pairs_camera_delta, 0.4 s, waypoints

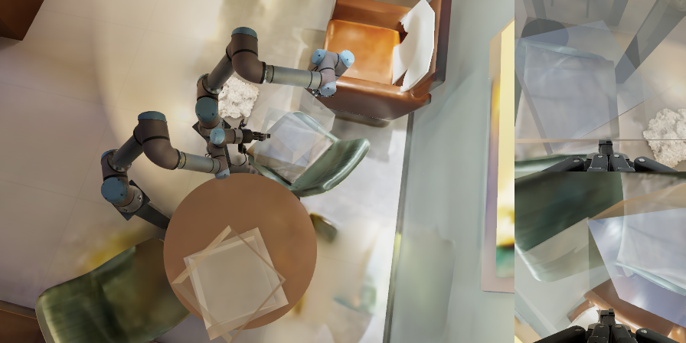R 58 -192 1812, 86 -7 51, -50 -32 80, 1. L 311 -420 1861, -38 40 83, -68 -74 4, 0. Camera 1799, 0 -30 -95

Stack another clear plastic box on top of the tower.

R: position x=-25 y=+51 z=-118 rotation rx=-2.0 ry=-0.9 rz=-2.4 grip=-1 | L: position x=-36 y=+49 z=-104 rotation rx=-3.2 ry=-2.4 rz=-2.5
